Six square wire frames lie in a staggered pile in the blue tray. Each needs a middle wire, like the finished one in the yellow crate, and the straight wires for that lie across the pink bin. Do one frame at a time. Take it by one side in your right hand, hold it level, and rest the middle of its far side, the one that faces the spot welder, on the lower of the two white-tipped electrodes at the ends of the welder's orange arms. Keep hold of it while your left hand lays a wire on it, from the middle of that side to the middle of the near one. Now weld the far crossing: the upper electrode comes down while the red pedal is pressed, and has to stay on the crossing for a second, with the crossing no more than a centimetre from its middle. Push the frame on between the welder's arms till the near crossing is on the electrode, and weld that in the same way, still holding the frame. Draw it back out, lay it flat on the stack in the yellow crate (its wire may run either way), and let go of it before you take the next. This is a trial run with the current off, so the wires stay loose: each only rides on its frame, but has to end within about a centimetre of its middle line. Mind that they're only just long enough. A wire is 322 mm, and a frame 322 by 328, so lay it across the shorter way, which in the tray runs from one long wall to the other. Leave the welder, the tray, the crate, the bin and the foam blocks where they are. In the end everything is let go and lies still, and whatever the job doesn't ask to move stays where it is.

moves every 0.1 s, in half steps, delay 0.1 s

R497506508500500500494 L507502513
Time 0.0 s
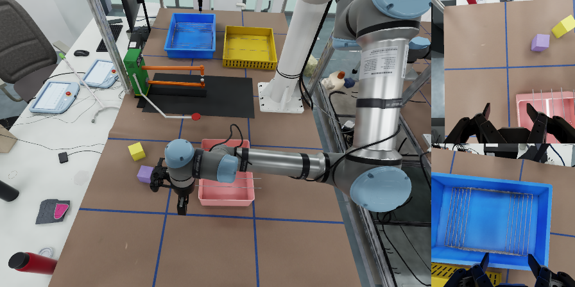C555 R475707714498600503493497600088 L478703323497600496507504600088

R491514517500502500494 L514506527
R479534540498504500477 L534514565502498500488
R467552561498506500477 L553522600502498500487
R452574591496508498460 L572528636502498498476
R442592612496510498460 L587534663502498498476
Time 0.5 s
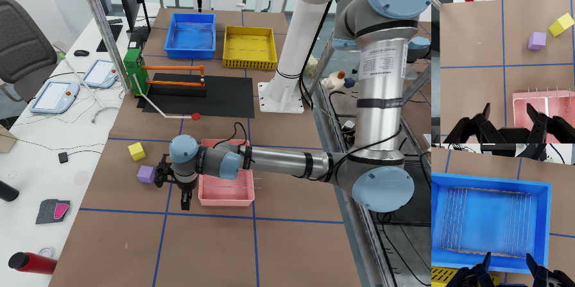C555 R473711718499600503494497600075 L482704329497600497506503600085

R435606624496512498460 L597536682502496498470
R433614630496512498460 L601538692502496498477
R440618618496510498462 L606540697504496498471
R447618603498508498473 L606540699504496498477
R461598576498504500482 L608540699504496498471
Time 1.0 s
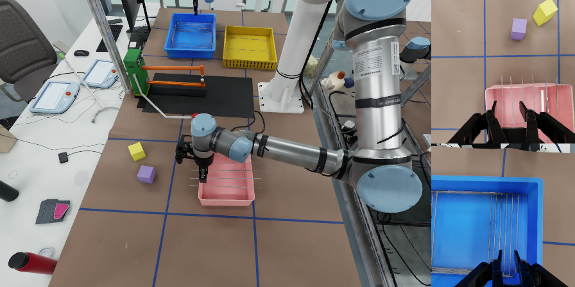C555 R463729738500600500500500600026 L497711359499600498504502600052

R473578555500502500489 L608540699504496498477
R485552531 L603538690504496500472
R491532515 L599536682504496500479
R495518507 L579528648502498500481
R496508502 L563522617502498500487
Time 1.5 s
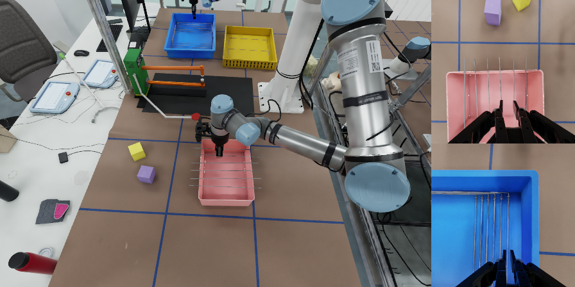C555 R460738744500600500501500600014 L512717388500600499502501600025

R496504500 L543514576502500500492
L524508546
L512502527
L505500514
L503500508
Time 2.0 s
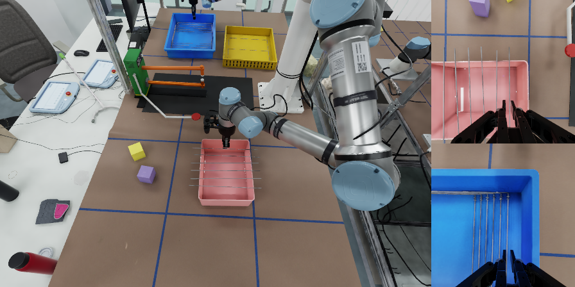C555 R460739745500600500501500600014 L518719397500600500502500600017

L501498506
hold
hold
hold
hold
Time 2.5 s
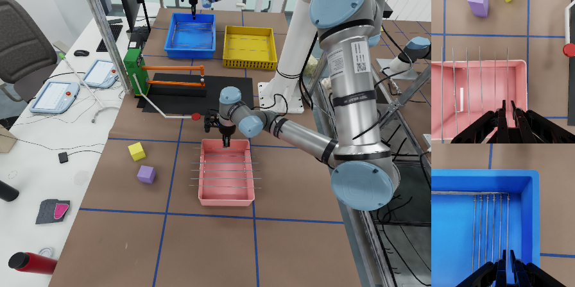C555 R460739744500600500501500600014 L518719398500600500502500600017

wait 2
R502510502 L502514498
R502520502 L502526500
R504540504 L502548502500498500500
R502556504 L502568502
R502556502 L502568502
R500552502 L502562502
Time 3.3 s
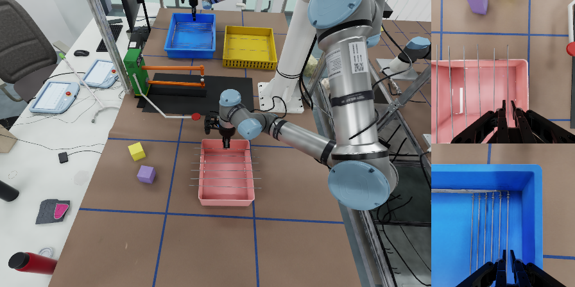C555 R460744745500600500501500600014 L518724398500600500502500600017

R500536500 L502544500
R500522500 L502528500
R500512500 L500516500
R500506500 L500510500
R500502500500500500486 L500504500500500500483
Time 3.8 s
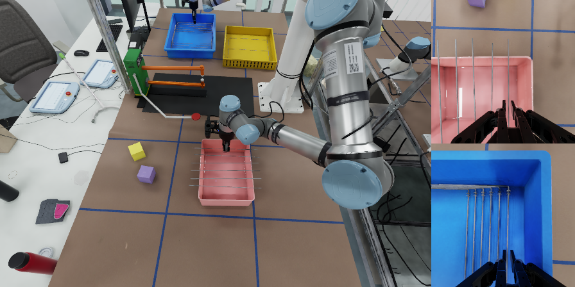C555 R460748745500600500501500600014 L518730398500600500502500600017

R498500500500500500486 L500500500500500500483
R498500500500500500486 L500498500500500500483
hold
R500490500 L500486500500500500489
R500478500 L500476500
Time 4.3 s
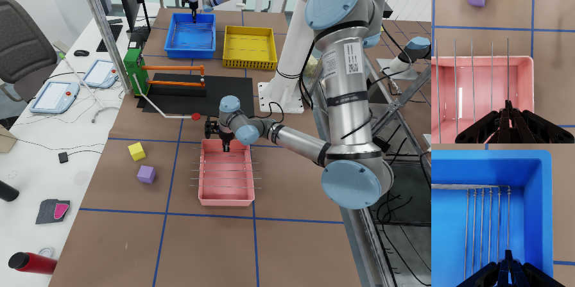C555 R460748745500600500501500600004 L518730398500600500501500600004

R500448500 L500450500
R502420502 L500428498
R502396504 L502426498
R504382504 L502432498
R504394504 L502450498
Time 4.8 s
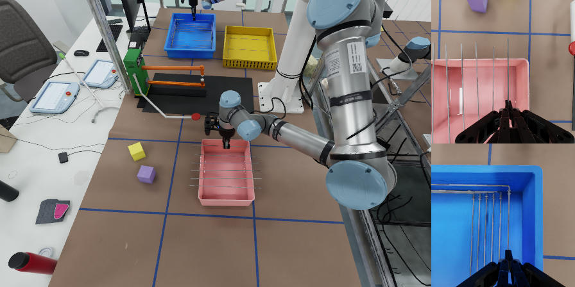C555 R459740745500600501501499600004 L518723398500600500502500600004

R504412504 L502468498
R504440502 L502482500
R504464502 L500490500
R504480502 L500494500
R504490504
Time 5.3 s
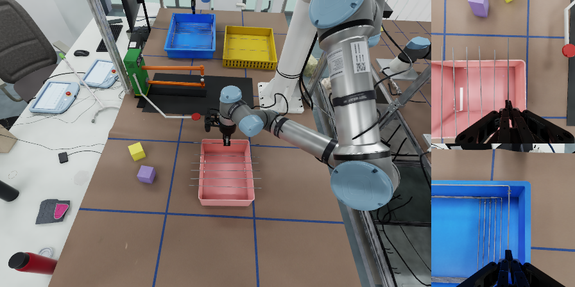C555 R460728744500600501501499600004 L518718398500600500502500600004

R504494504
R504496504
R504498504
hold
hold
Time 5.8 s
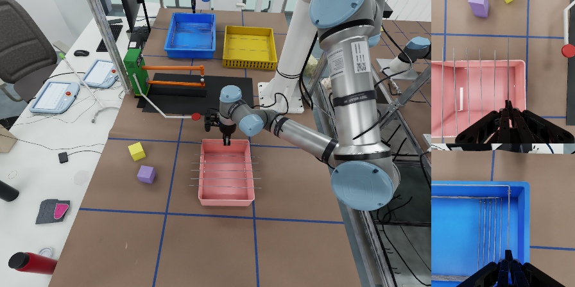C555 R460727745500600500501500600004 L518718398500600500502500600004

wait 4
R505498486
R511494471
R532484431500498500496
R553476395500494500496
R574470357500492500496
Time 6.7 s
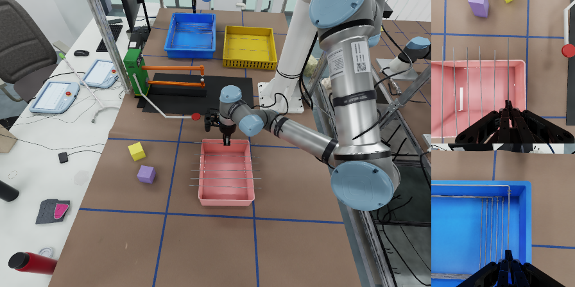C555 R462726740500600500501500600004 L518718398500600500502500600004

R587468330500492500496
R598474311500490500496
R603480300500490500496
R606488294500490500496
R606492292500490500496
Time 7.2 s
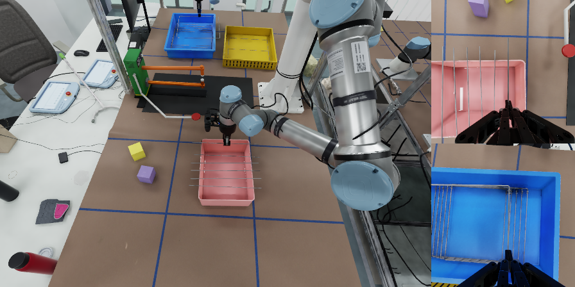C555 R474722717500600500496500600004 L518718398500600500502500600004

R608496290500490500496
R606498290500490500496
R606498290500492498496 L503500514
R606498290500492498496 L506500528
R606498290500492498496 L514498571
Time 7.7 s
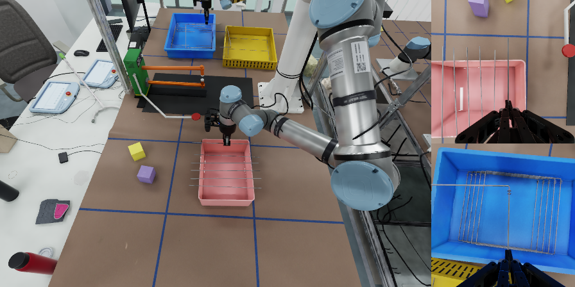C555 R491722682500600500491500600004 L518718399500600500501500600004

R606500290500492500496 L522494610
R606500290498492500496 L530492654500502500496
R606500290498494500496 L534492684
R604500288 L540490703500504500496
R604498288 L543490713
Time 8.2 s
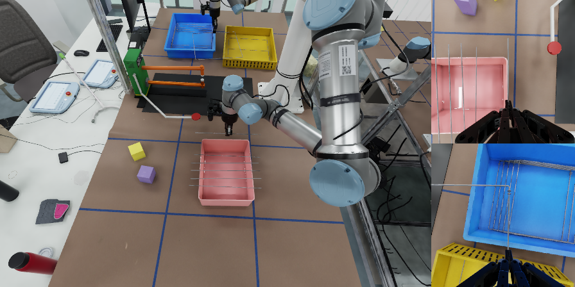C555 R506722650500600500487500599004 L522717419500600500502500600004

R602498288 L544490719
R599498286 L546488721500504500496
R595498285500504500496 L546488723
R593498283500506500496 L546488723
R589498281500512500496 L546490723500504500496
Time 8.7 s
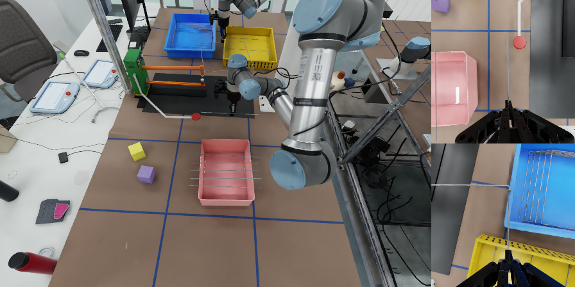C555 R521722618500600500487500599004 L528716452500600500504500600004

R585498280500516500496 L544492723
R578498276500520500496 L540496723
R572498275500522500496 L538498723
R565498281500522500496 L532502724
R558498290498522500496 L528506726
